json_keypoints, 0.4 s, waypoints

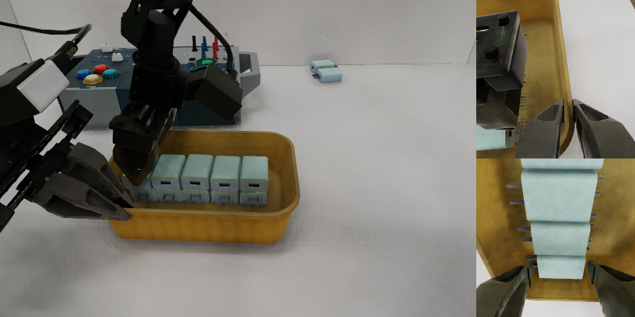R 238 124 56, 3 28 -96, -100 5 -2, 55. L 144 124 59, -2 -72 -69, -98 15 -13, 6. Camera -101 -9 310, 80 2 -60, 1 -100 -2
{"right": {"points": [233.9, 89.7, 170.9, 275.2, 121.5, 56.4, 200.0, 125.6, 55.2]}, "left": {"points": [146.3, 210.6, 141.8, 130.6, 126.1, 57.1, 156.5, 122.0, 60.6]}}

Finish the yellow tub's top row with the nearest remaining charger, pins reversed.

{"right": {"points": [234.0, 89.5, 195.2, 275.4, 122.3, 81.2, 201.0, 126.3, 79.7]}, "left": {"points": [145.7, 210.3, 141.6, 114.6, 128.0, 55.1, 170.8, 118.8, 62.7]}}
